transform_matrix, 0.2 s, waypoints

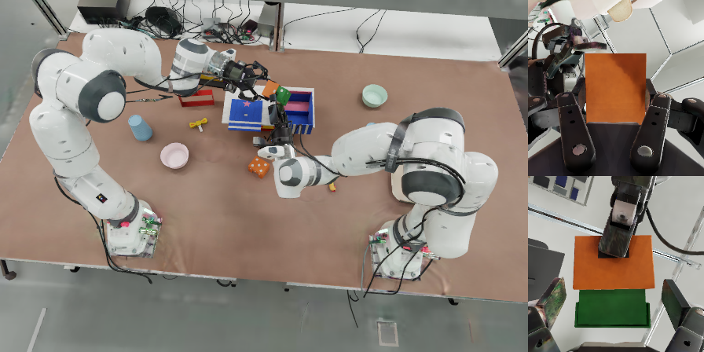R 379 -10 349, 92 20 33, -38 34 86, 85. L 406 15 352, -34 -93 -14, 79 -37 49, 54. Camera -292 -4 1190, 40 2 -92, 8 -100 2
right matrix: -0.063 -0.381 0.923 0.379 0.920 0.336 0.202 -0.010 -0.387 0.861 0.329 0.349; gripper: 0.085
left matrix: 0.510 0.789 -0.341 0.406 -0.055 -0.366 -0.929 0.015 -0.858 0.493 -0.143 0.352; gripper: 0.054

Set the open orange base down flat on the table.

right matrix: -0.056 -0.384 0.922 0.382 0.918 0.343 0.199 -0.005 -0.393 0.857 0.333 0.348
left matrix: 0.510 0.790 -0.341 0.406 -0.054 -0.366 -0.929 0.015 -0.859 0.492 -0.144 0.352; gripper: 0.014
